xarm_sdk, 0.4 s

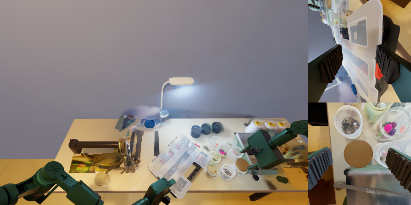R 397 -478 144, 0 26 -97, 100 0 0, 80. L 277 -72 110, 52 -65 -55, -40 39 -83, 50. Base. Camera 58 -1 902, 71 1 -71, 1 -100 -1
right.set_servo_cartesian([396.9, -477.7, 143.8, -180.0, -15.1, 90.0])
right.set_gripper_position(848)
left.set_servo_cartesian([277.3, -71.7, 109.7, -123.5, -3.3, -139.3])
left.set_gripper_position(530)
base.move(0.0, 0.0, 0.0)

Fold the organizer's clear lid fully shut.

right.set_servo_cartesian([397.2, -477.7, 143.8, -179.9, -15.1, 90.1])
right.set_gripper_position(850)
left.set_servo_cartesian([264.8, -61.9, 117.5, -123.6, -3.2, -139.6])
left.set_gripper_position(537)
